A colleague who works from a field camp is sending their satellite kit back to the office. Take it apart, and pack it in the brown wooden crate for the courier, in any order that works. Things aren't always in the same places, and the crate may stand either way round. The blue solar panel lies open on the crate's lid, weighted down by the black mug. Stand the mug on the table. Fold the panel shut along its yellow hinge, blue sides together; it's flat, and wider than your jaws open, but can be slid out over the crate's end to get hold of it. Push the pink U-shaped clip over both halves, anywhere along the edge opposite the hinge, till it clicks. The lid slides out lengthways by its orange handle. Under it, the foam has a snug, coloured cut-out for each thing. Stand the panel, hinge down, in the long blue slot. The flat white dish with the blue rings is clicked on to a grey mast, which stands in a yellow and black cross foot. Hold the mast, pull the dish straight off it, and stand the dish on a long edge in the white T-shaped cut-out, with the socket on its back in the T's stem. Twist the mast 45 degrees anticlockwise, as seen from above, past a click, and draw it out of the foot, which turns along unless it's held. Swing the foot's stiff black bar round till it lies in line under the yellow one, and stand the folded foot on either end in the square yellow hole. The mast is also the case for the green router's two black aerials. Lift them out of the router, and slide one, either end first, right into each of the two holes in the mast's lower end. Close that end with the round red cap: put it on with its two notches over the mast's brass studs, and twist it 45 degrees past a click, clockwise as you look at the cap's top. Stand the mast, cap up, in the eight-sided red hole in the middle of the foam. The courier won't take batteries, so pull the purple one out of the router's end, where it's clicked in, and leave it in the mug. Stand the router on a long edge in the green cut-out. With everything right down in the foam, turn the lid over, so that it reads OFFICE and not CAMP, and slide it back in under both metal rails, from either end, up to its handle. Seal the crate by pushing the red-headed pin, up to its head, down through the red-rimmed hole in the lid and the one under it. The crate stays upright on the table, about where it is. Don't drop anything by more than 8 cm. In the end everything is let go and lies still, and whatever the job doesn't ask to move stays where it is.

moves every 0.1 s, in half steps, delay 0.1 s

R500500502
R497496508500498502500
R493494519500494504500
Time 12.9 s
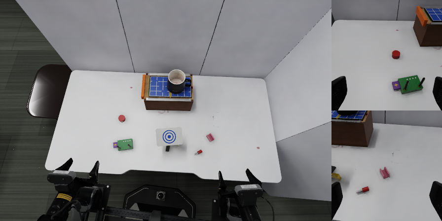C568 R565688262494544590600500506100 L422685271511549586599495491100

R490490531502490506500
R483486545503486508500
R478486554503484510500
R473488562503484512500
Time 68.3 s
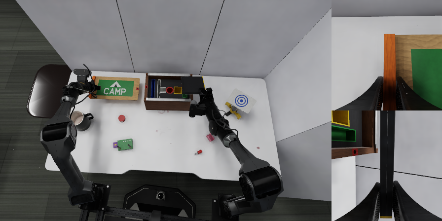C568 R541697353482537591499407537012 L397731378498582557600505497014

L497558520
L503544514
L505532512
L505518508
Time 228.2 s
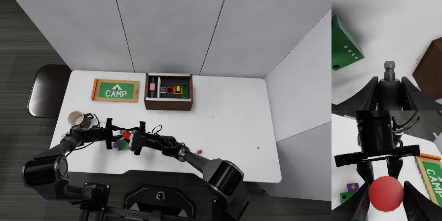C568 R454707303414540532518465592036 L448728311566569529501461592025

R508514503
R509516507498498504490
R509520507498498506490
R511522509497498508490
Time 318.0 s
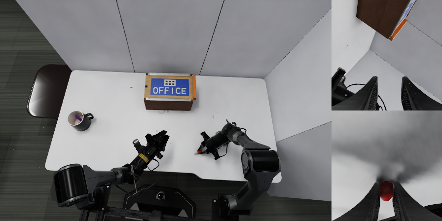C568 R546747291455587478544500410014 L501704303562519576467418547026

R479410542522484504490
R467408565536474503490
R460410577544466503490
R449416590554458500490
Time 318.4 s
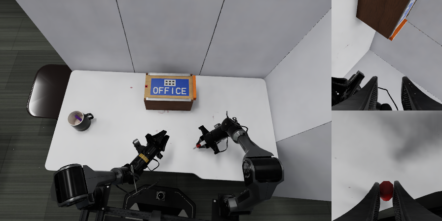C568 R542736298456589486552513416014 L501704303562519576467418547026

R441418601562452497490
R432422607566450495490
R428422614570450493490
R424426616571450489490
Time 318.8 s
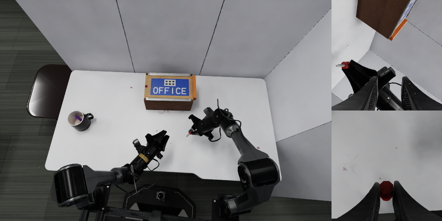C568 R531725314458591503572535440014 L501704303562519576467418547026

R422430614571452487490
R416430613571454485490
R410428611573454485490
R402424610573456485490
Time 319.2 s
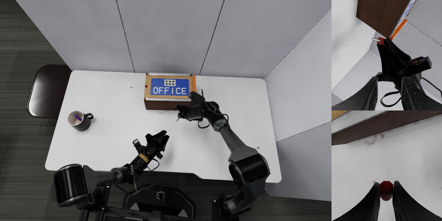C568 R516715332460588526587545479014 L501704303562519576467418547026

R398422610575456484490
R394422606575458482490
R391422604577460482490
R393428602577462480490
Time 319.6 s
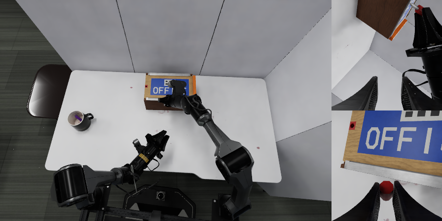C568 R496706351458576550591535523014 L501704303562519576467418547026

R395434600577464480490
R412450589569470481490
R427464576561474483490
R450480560547482486490
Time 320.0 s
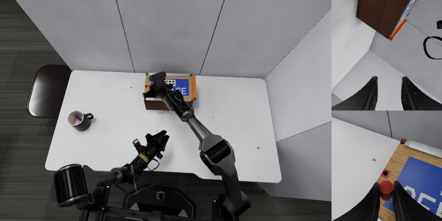C568 R479703365454560566586512549014 L501704303562519576467418547026

R464488549539486489490
R482498533526492496490
R494502521518496499490
R499490512512500503490
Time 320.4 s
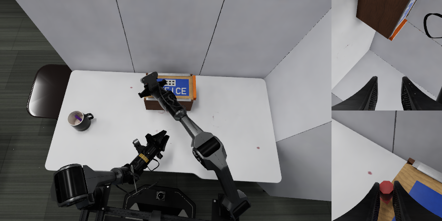C568 R475707370453554570583501556014 L501704303562519576467418547026

R503478508508500503490
R502476506506502504490
R502472506506502504490
R502474506504502504490
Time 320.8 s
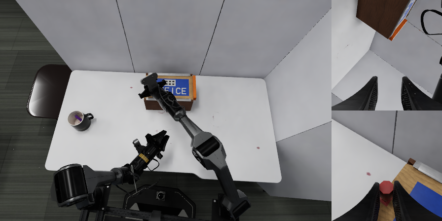C568 R475709371453553571583499556014 L501704303562519576467418547026

R502474506
R502474504
R502476504
R500478504
R500478504
R500484502
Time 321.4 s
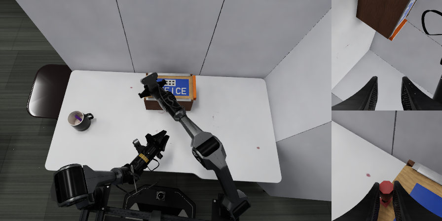C568 R474708371453552571583499556014 L501704303562519576467418547026

R502492500
hold
hold
R500504500
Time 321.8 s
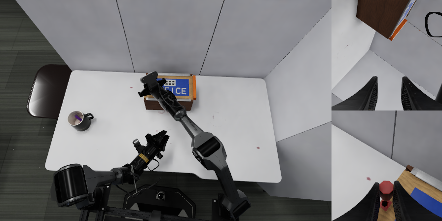C568 R474705372452550572583499556014 L501704303562519576467418547026

R500504500
R500504500
R500504500
R500504500
R500504500
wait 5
R504506500
R508510499
R508510499
R508508501
R508502503
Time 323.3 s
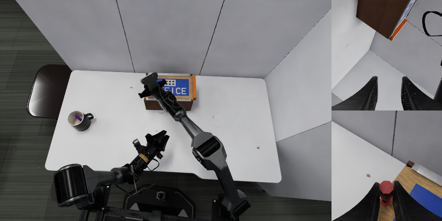C568 R475708371452552571583499556014 L501704303562519576467418547026

R510500503
R512502503
R510502503
R508506503
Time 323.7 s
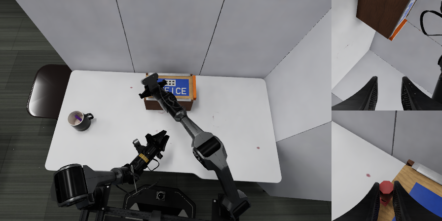C568 R475708371452551571583499556014 L501704303562519576467418547026

R508508503
R508512503
R508514503
R508516503
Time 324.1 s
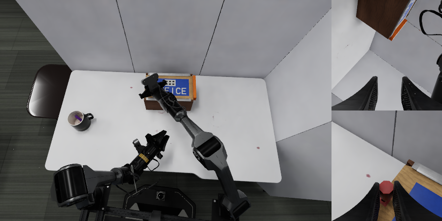C568 R475708371452550572583499556014 L501704303562519576467418547026

R508520503
R508524503
R508526503
R508530503
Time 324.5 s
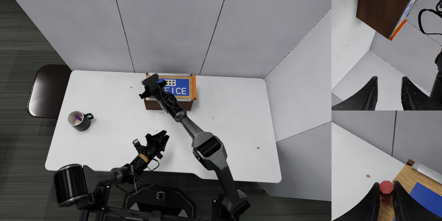C568 R475709371451549572583499556014 L501704303562519576467418547026

R508534503
R508538503
R508540503
R510538503
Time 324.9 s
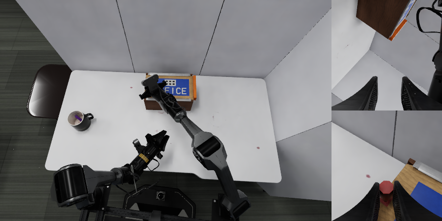C568 R475710371451549572583500556014 L501704303562519576467418547026

R510542503496502496490
R510546503496502496490
R510546503
R510548505
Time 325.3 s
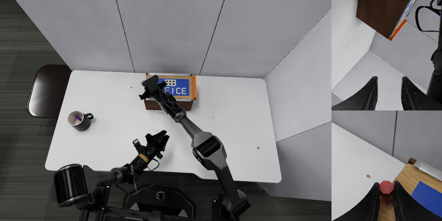C568 R474711371451548573583500556014 L501704303562519576467418547026

R500500500500500500490
hold
R502506500
R500506500
R502512502
R502518502
R504522502498500498490
R504528502
R504532504
R506538504
R508538503498502496490
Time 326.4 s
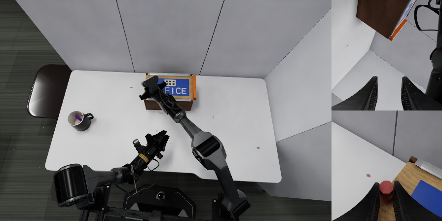C568 R474712371451548572583500556014 L501704303562519576467418547026

R508534505
R508534505
R510540505
R510546505496502496490
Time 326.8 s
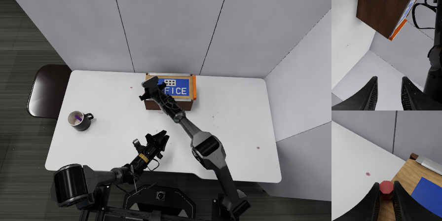C568 R474713371451549573583500556014 L501704303562519576467418547026

R511548507
R511550507
R511548507
R511548507
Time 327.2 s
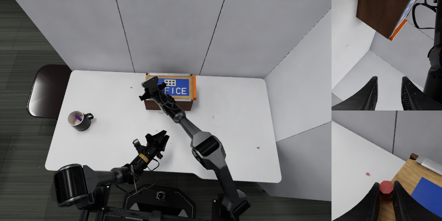C568 R474713371451548573583500556014 L501704303562519576467418547026

R511548507
R511548507
R511548507
R511548507
R513548507
R511548507
R508538505
R506528504498500498490
R504518504
R502508502500500500490
R504510502498502500522
R504512502498502500522
R504512502498502500516
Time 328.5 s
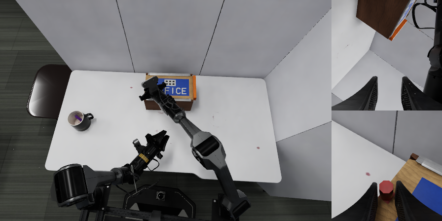C568 R474713371451548573583500556026 L501704303562519576467418547026

R502512502
R502510502
R502510502
R502506502
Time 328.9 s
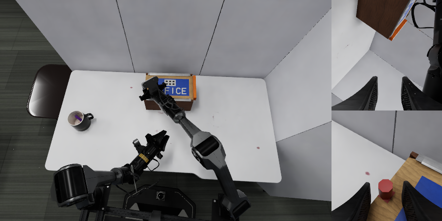C568 R474714371452549572583500556035 L501704303562519576467418547026

R504486498
R506468496
R511448487
R516430479
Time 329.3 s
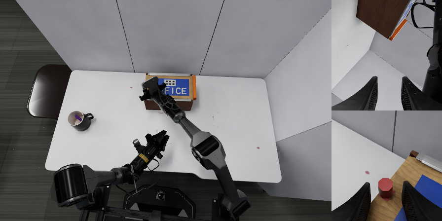C568 R475714371452549572583500556035 L501704303562519576467418547026

R524418468
R527418462
R532420451
R536422445
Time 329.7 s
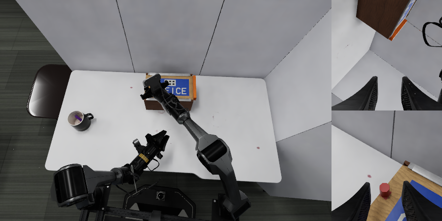C568 R478701366452548573583500555035 L501704303562519576467418547026

R525448460
R512472477
R505492490
R503502492
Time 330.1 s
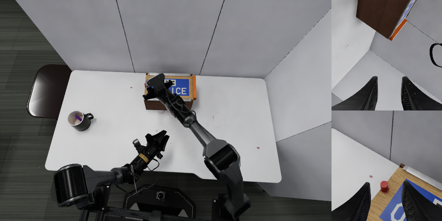C568 R482693362452548573583500555035 L501704303562519576467418547026

R503500492
R502498494
R502496494
R500494496
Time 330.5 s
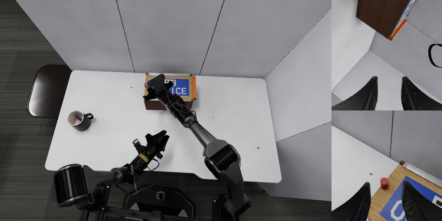C568 R482693361452549573583500555035 L501704303562519576467418547026

R500496498
hold
hold
hold
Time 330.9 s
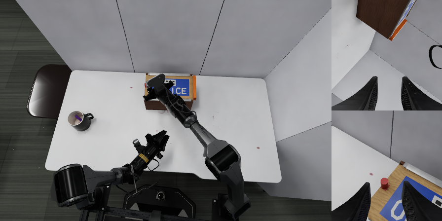C568 R482693361452549573583500555035 L501704303562519576467418547026

L473500540506500528500
L446500582512500553500
L418498604515502573505
L403496603516506581505
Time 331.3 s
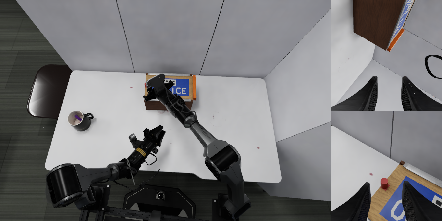C568 R482693361452549573583500555035 L495704311557527578481412544027

L388494589516512583505
L377492577514514583500
L366492560510514583505
L359490549508514584500
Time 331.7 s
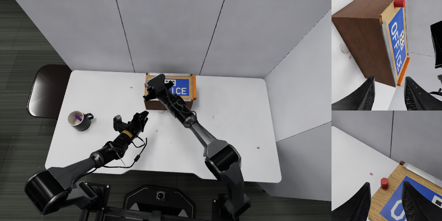C568 R482693361452549573583500555035 L475702326544543579523410537034

L352490531504514582500
L347488519500514578500
L344488504494512577505
L341488492490510575505
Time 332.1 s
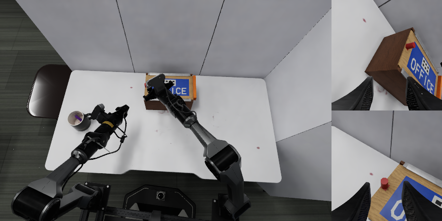C568 R482693361452549573583500555035 L450701331527558577561428533038

L342488474485510571505
L341486462481508570500
L348486447477508566500
L351484437473506562500
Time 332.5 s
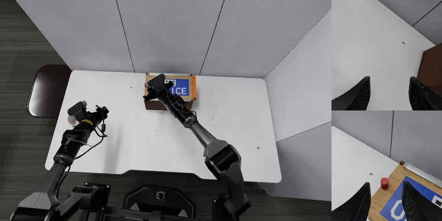C568 R482693361452549573583500555035 L421698326503572570587464534044

L356482423468504559505
L361480410464502555505
L409486437475502536500
L453492465485500519500
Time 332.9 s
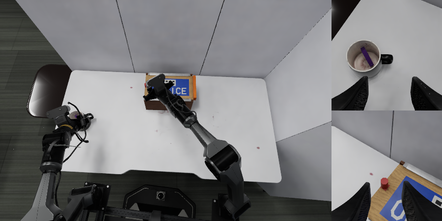C568 R482693361452549573583500555035 L401695314483580558593494535048

L483496489494500506500
L492494497
L492494499
L492494501
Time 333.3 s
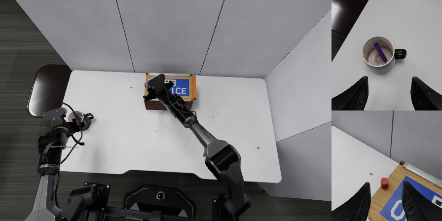C568 R482693361452549573583500555035 L398695312480581555594499534049

L494496500
hold
hold
hold
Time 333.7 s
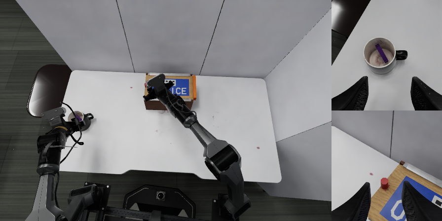C568 R482693361452549573583500555035 L398694312480581555594500535049

hold
hold
hold
hold
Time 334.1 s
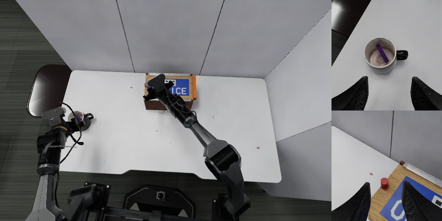C568 R482693361452549573583500555035 L398694312480581555594500535049

hold
hold
hold
hold
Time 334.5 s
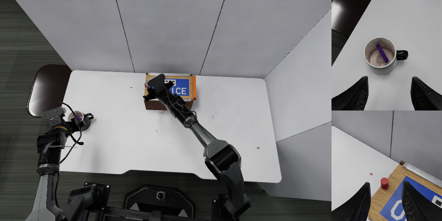C568 R482693361452549573583500555035 L398694312480581555594500535049

hold
hold
hold
hold
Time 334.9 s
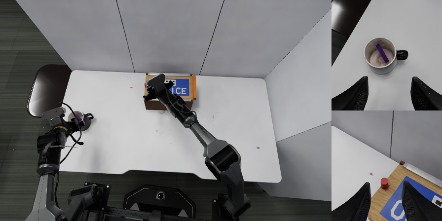C568 R482693361452549573583500555035 L398694312480581555594500535049

done
